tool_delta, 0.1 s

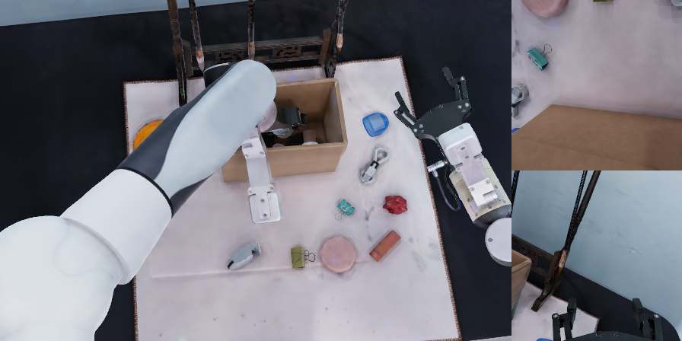R 254 853 445, -35 3 94, 86 -38 33, 69. L 42 948 428, 29 92 27, -95 31 -7, 35. Camera 999, 0 94 35, 100 0 0

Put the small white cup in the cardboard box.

L502502506500500500465
